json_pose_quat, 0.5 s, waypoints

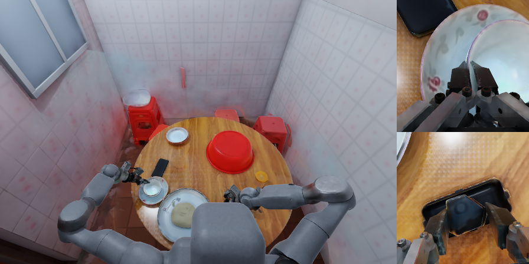R 378 -109 47, 22 26 -94, 76 -65 0, 44. L 515 420 59, 25 -54 -80, -68 -69 24, 5. Camera -75 57 1192, 69 2 -72, 3 -100 0
{"right": {"position": [0.378, -0.109, 0.047], "rotation": [0.071, -0.893, -0.415, -0.157], "gripper": 0.044}, "left": {"position": [0.515, 0.420, 0.059], "rotation": [0.219, 0.891, -0.329, 0.224], "gripper": 0.005}}

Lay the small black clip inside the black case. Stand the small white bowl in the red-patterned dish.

{"right": {"position": [0.377, -0.108, 0.032], "rotation": [0.070, -0.893, -0.416, -0.157], "gripper": 0.000}, "left": {"position": [0.515, 0.421, 0.060], "rotation": [0.218, 0.892, -0.324, 0.227], "gripper": 0.000}}
